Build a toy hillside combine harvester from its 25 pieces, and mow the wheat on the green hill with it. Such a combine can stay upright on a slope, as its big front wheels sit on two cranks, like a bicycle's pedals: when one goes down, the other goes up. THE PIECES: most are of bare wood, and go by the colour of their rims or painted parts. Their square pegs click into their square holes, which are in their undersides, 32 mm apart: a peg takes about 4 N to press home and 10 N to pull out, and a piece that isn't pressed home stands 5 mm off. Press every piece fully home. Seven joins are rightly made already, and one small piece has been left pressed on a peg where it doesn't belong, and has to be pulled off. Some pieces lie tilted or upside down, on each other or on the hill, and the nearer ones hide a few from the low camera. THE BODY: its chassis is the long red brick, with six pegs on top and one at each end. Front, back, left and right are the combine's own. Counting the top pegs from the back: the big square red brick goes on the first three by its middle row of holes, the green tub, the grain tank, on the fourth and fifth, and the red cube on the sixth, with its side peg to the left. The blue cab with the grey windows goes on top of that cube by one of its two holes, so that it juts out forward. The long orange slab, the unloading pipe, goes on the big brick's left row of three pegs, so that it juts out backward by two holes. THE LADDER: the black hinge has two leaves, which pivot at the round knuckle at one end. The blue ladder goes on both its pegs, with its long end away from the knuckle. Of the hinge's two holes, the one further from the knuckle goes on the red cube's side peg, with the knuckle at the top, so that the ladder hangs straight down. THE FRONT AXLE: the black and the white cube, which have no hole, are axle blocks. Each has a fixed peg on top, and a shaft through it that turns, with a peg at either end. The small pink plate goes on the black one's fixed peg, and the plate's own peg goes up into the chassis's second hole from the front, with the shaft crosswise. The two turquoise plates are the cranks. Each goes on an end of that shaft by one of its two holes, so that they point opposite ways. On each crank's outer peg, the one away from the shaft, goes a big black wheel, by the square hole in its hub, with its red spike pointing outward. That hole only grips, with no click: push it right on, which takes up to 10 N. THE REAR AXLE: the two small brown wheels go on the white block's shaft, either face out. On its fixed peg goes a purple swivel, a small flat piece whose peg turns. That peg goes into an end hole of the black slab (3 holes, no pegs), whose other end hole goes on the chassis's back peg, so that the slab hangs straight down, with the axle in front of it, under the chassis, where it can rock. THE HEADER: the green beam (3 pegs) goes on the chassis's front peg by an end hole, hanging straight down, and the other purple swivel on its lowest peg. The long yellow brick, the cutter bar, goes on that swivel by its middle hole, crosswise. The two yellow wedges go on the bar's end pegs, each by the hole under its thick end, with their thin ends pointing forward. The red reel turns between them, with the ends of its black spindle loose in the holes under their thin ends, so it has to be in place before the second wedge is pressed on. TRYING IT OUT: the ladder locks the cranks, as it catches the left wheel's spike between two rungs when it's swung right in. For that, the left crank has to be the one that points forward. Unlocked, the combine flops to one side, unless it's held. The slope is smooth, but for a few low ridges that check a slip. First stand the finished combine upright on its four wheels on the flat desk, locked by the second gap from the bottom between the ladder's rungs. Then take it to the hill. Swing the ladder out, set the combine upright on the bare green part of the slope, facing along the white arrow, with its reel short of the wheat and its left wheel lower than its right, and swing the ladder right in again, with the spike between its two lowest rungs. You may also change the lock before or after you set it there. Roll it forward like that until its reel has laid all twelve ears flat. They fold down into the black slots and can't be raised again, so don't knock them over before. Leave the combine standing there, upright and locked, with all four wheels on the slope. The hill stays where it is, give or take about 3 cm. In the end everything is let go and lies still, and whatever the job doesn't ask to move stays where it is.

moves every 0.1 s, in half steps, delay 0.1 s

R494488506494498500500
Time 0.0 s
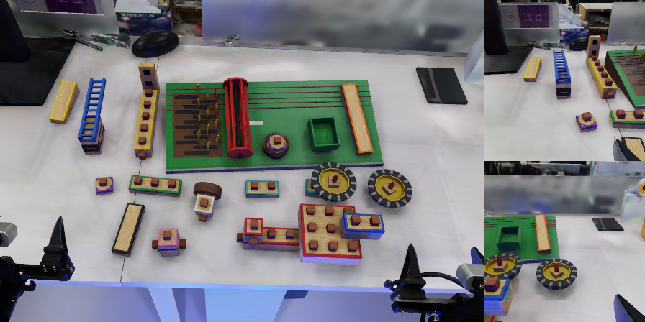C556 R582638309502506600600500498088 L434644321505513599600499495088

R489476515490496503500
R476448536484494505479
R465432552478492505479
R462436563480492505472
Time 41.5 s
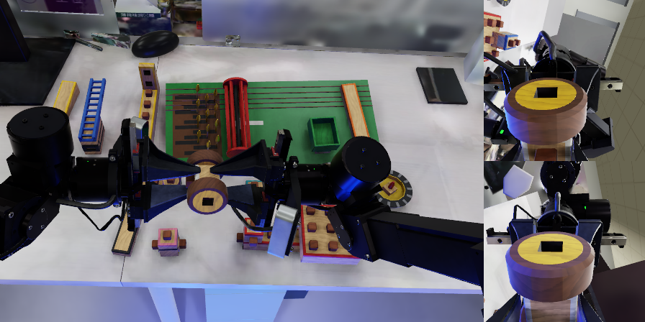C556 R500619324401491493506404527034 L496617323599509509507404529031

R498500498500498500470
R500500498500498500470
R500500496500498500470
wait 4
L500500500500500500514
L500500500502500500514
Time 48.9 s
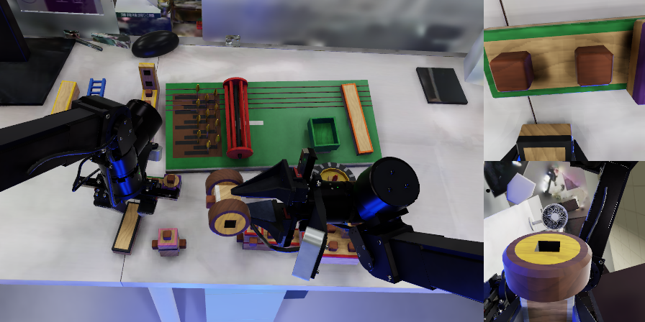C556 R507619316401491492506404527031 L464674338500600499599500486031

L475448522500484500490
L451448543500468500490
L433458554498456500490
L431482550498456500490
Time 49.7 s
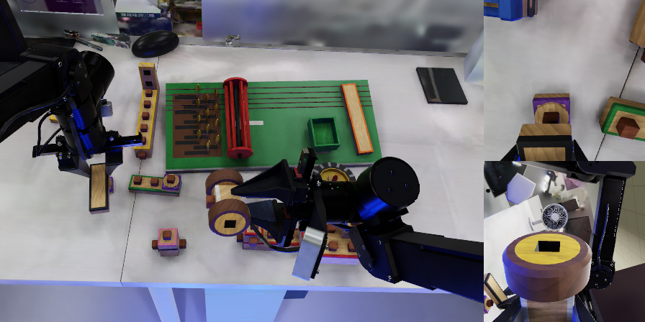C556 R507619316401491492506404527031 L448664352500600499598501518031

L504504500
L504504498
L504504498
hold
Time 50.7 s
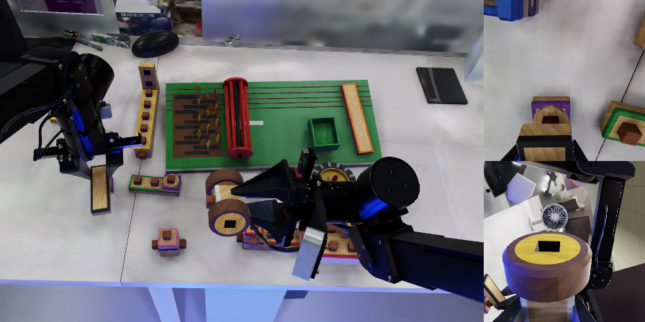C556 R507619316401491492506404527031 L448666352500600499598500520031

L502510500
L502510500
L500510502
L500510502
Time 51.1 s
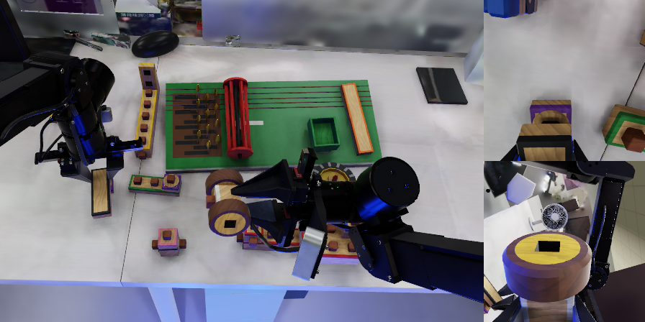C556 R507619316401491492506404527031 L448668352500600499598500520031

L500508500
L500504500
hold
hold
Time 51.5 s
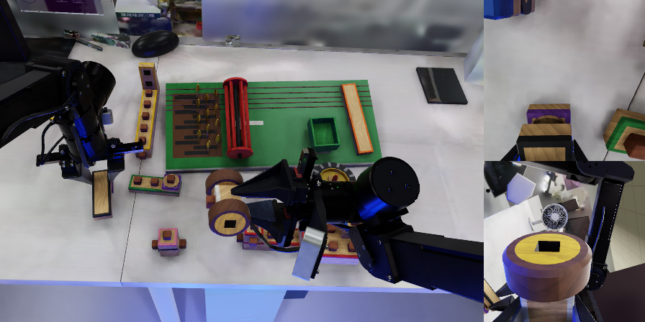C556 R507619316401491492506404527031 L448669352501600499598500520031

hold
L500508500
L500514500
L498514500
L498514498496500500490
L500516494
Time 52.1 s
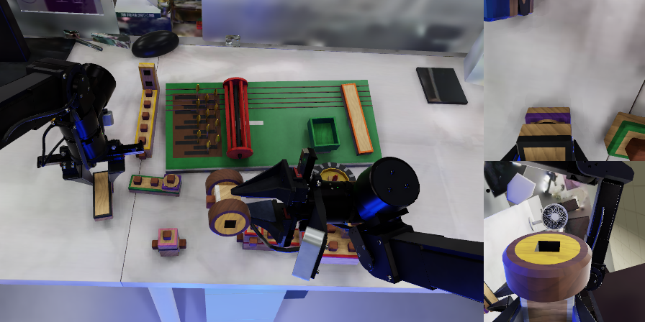C556 R507619316401491492506404527031 L448670352501600499598500520031

L500514494
L500512496
L500512496
L500512496
L502504498
L502498500500500500490
hold
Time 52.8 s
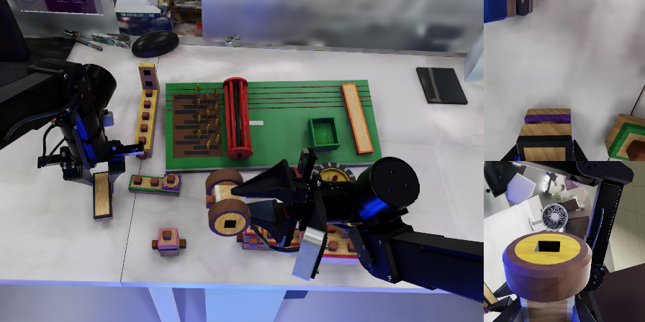C556 R507619316401491492506404527031 L448671352500600498598500520031

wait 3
R491496511504502502490 L500490500
R483494523508502503490 L500480500
R467490548518504507490 L500462494498494494490
R454488565525506512490 L499450490495488486490
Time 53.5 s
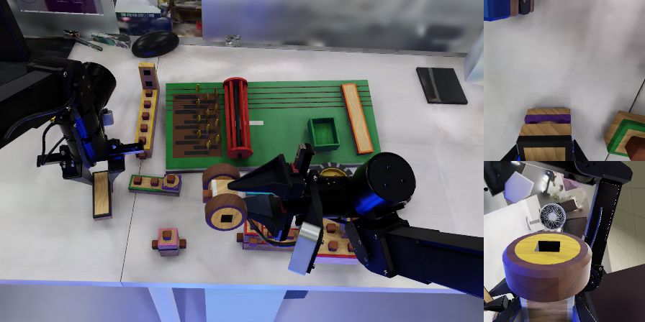C556 R505618319401490491508403524031 L448669352501600498598500520031

R441488576533508518490 L499442480490476475490
R435490580537510522490 L498444474486464465490
R435494574537510522490 L500444468481456457490
R436496566535510522490 L506444468481452451490
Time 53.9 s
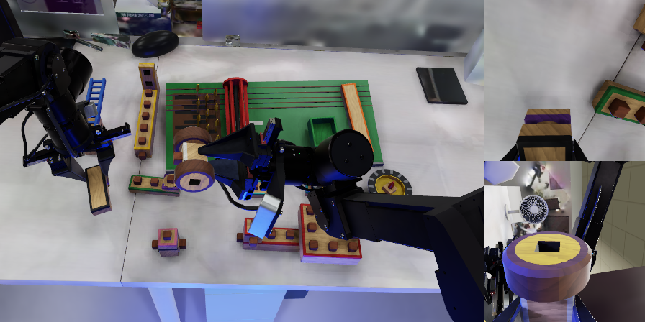C556 R493617333402482491518402504031 L448660349518598493592486537031

R451498547527508518490 L508436471481450449490
R466500534521508515490 L510432473481450449490
R485498519513506509490 L521426477479450449490
R495498510504504506490 L529422480479450447490
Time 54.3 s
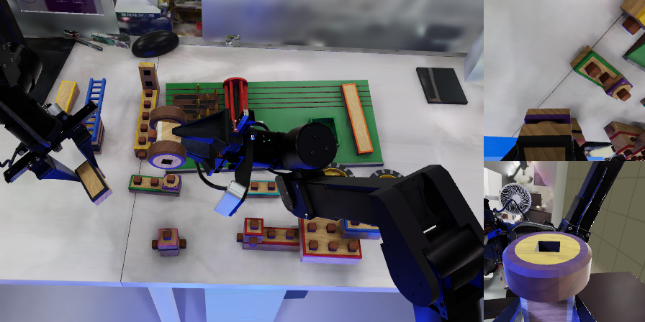C556 R485618341404474491527405488031 L449649345548587493568467565031

R498496504 L543414485477452445490
R498498504 L553410489475454445490
R498498506 L559404488470458444490
R498498506 L557400488466460442490
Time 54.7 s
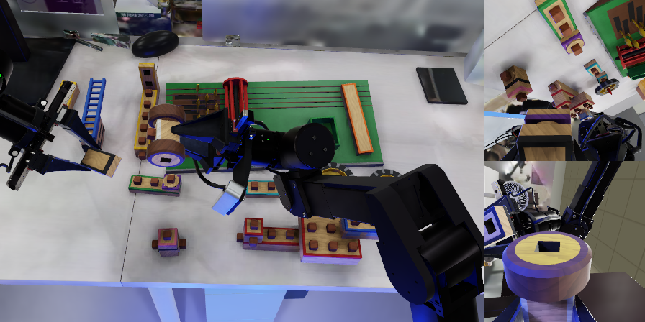C556 R485617341404473491528405486031 L456634343574568500535462586031

R498500504 L551398487464466440490
L547396485464470440490
L543412487469478450490
L542428491475484459490
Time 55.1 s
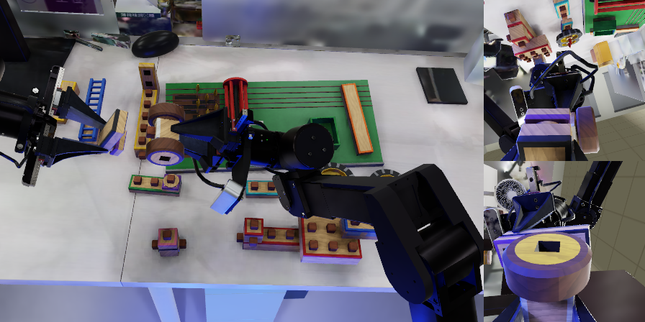C556 R484617342404472492529405486031 L464618342591541507504475597031

L534456496484490473490
L524474500491494483490
L512484503495498490490
L506486502499500492490
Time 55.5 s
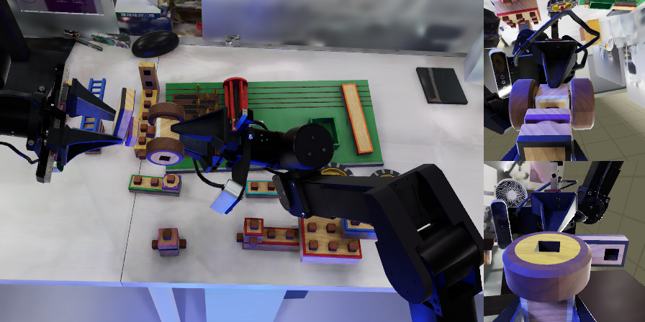C556 R484617342404472492529405486031 L469612341595530509495484599031

L504486498500500494490
L504486498502500494490
L504486498
L502486498
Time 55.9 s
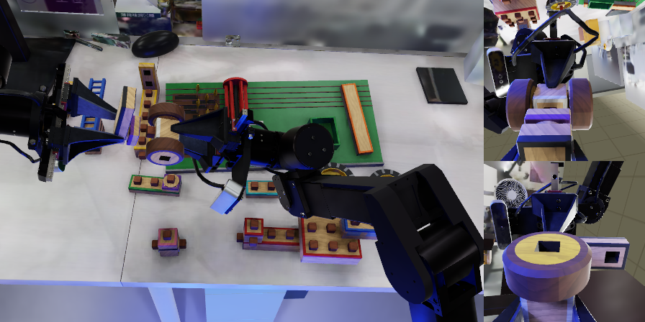C556 R484617342404472492529405486031 L470612341595530510495484599031

L502490498
L502494498
L502496498
hold
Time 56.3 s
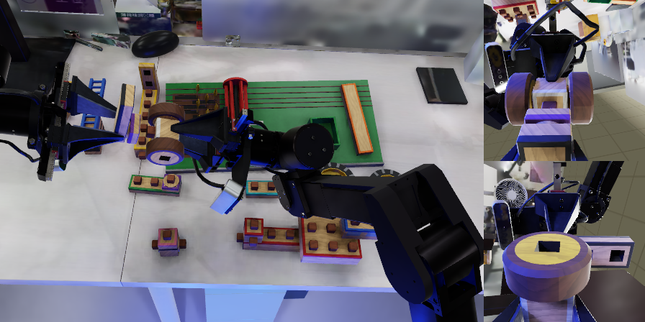C556 R484617342404472492529405486031 L470611341596528510495484599031

hold
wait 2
L504502500498500500490
L508504499496500498490
L510506499
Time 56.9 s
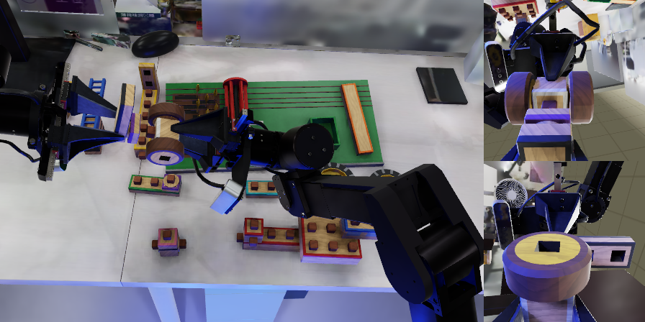C556 R484617342404472492529405486031 L470611341596527510494485599031

L510504501496498498490
L510502503
L510502503
L510504503
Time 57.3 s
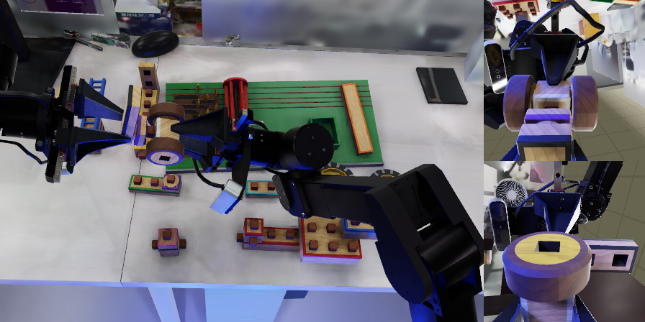C556 R484617342404472492529405486031 L472612341596527510494487599031

L508504501
L504502502
hold
hold
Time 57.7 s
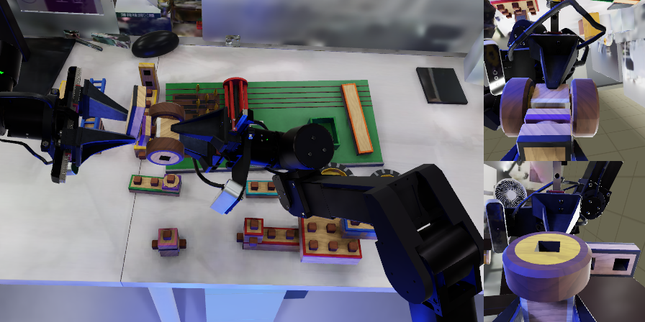C556 R484617342404472492529405486031 L473612341596526510494487599031

hold
R496500496 L510504501
R494500494 L520508501
R485498487500496500490 L522506499500502502490
R479496479502494500490 L520504495500506500490
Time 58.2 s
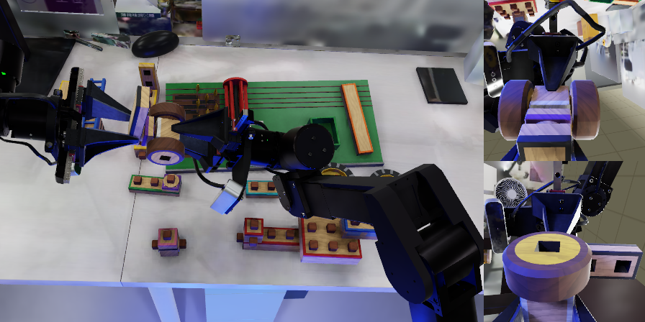C556 R484617342404472492529405486031 L475613341596527511493487599031

R479496477502494500490 L516502493
R479496477502494500490 L516502493
R479498479500494500490 L516502493
R479498479500494500490 L516502495
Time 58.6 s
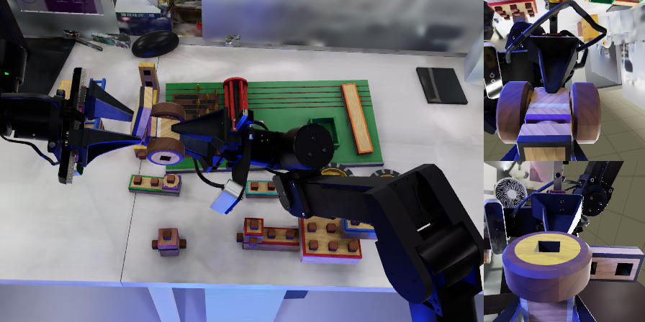C556 R484617342404472492529405486031 L475613341596527511493487599031

R479496479500494500490 L516502495
R483496483 L512502495
R487498489500496500490 L508500496
R492498493 L504500498500504500490
R496500494500498500490 L502502498
R500500498500500500490 L500500500500500500490
R500500500 L498500500
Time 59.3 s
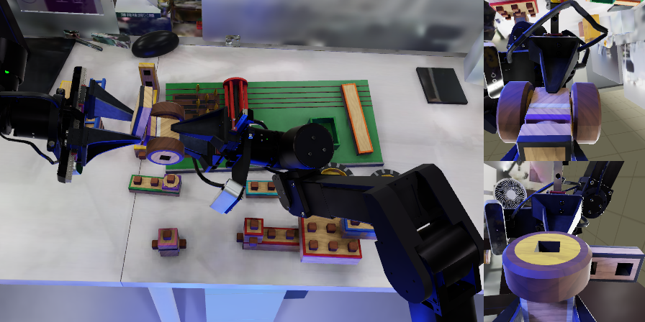C556 R484617342404472492529405486031 L475612341596527510494487599031

L500502500
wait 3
R500500498500500500514
R500502500500500500514
R510504501496500496512
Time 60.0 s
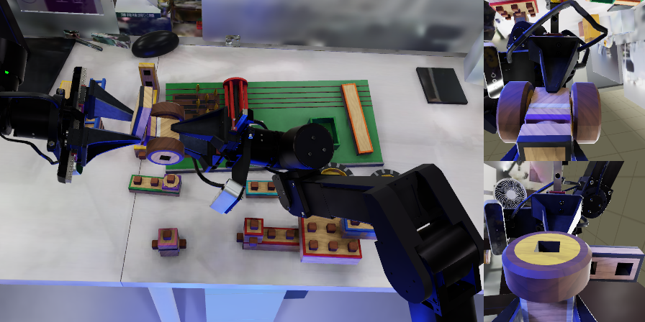C556 R484617342404472492529405486037 L475613341596527510494487599031

R522508501492500493500
R542508503481500485500
R558500504475498482500
R554474503459500483508 L500500500500500502490
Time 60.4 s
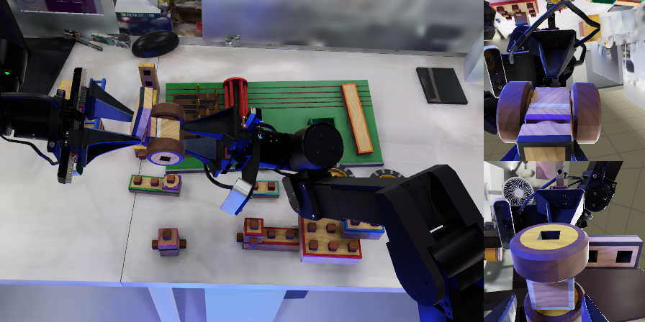C556 R489618343403476495524403493044 L475613341596527510494487599031

R544452501445500483508 L500502500498500506490
R532426494431502488505 L504510500494498524490
R530418492423506491500 L506518498490496539490
R531426488419510493500 L499526490486494557490
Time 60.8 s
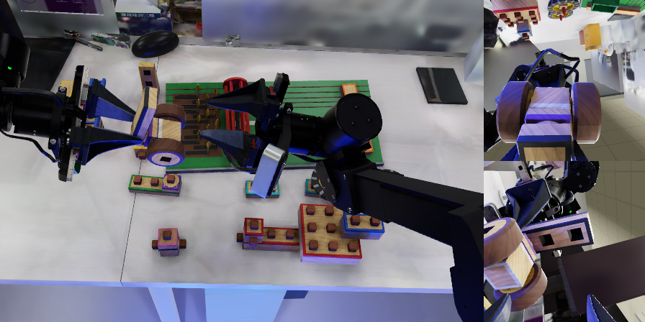C556 R497606342401484504516405526051 L476613341593536510494488599031

R535436484418512495500 L491530485482492569490
R538458504416514497500 L476524475485492577490
R540474524418516497500 L464520470487492581490
R543494551418518499500 L450526469489494581490
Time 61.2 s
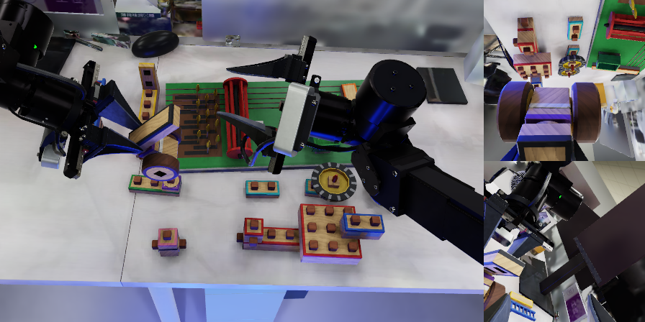C556 R504593341402492519519427566051 L475616338570571508496492600031

R546500565420520503500 L440534472489494579490
R552504569422522507500 L437566482489496579490
R552510569422522507500 L437590492491498577490
R556512561423524511500 L436608500493502579490
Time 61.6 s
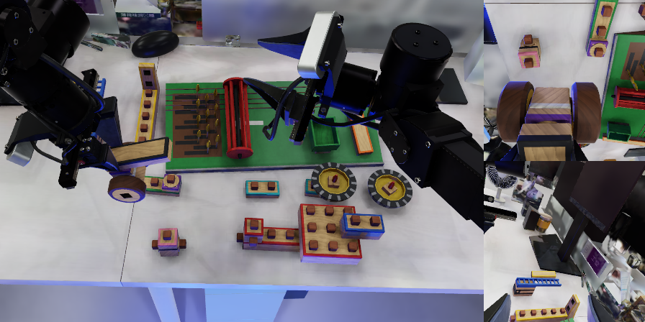C556 R513592354407503536533466588051 L467624334529596504499496600031

R558510554425524513500 L434612504497506580490
R561510548425526515500 L432600506503510582490
R565510546427528517500 L430588504507514582490
R567512538427530519500 L430570506511518579490
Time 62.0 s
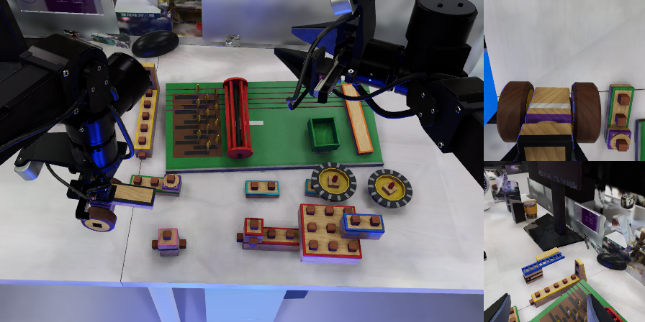C556 R524592365414516548550510586051 L457645332482598501507500600031

R568514532429530518500 L434560506511520577490
R570514524429532520500 L446548507512518563490
R571514518431534522500 L456540509511516549490
R571512512433536524500 L471526510510510531490
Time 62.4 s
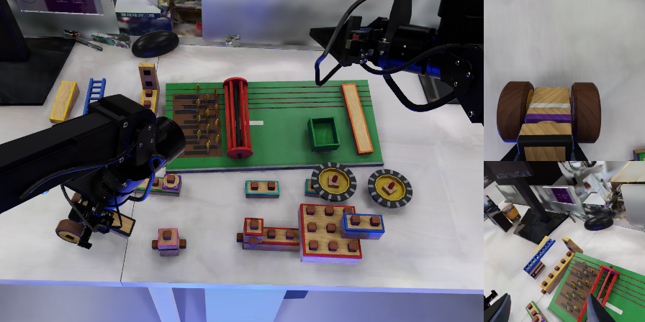C556 R538594372423530557563549560051 L448658332446584510519501598031

R573512507435536524500 L481518509507506520490
R572512499436538526500 L484506507505502514490
R572514493436540526500 L486498505503502512490
R569514486438542528500 L486492505503502512490
